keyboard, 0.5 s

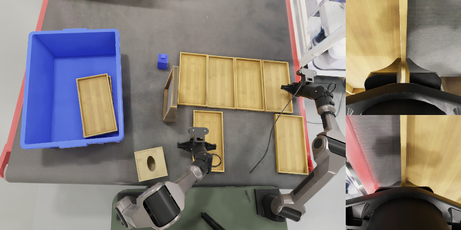R 675 932 408, 2 88 47, -100 -1 5, 5. L 173 930 131, 1 87 49, -100 -1 3, 5. Camera 952, 8 96 25, 100 -8 0

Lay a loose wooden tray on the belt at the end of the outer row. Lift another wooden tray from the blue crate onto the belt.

R> r3 z16 L> r3 z16
